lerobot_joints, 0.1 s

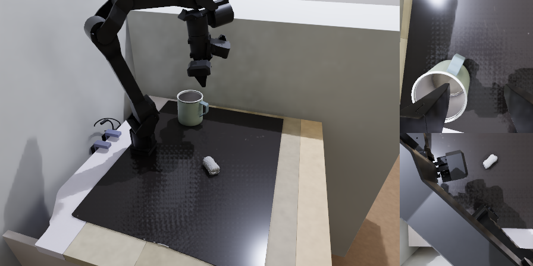R joints 48 72 71 -81 1 35, 146 159 191, 10 10 -99, 22 -97 -7, 46. Camera 374 -613 566, -24 78 -58, 95 30 0
{"j1.pos": 47.7, "j2.pos": 72.0, "j3.pos": 70.8, "j4.pos": -81.1, "j5.pos": 0.5, "j6.pos": 35.4, "grip.pos": 53}

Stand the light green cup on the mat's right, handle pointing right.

{"j1.pos": 55.8, "j2.pos": 73.3, "j3.pos": 67.6, "j4.pos": -83.9, "j5.pos": 0.0, "j6.pos": 41.6, "grip.pos": 51}
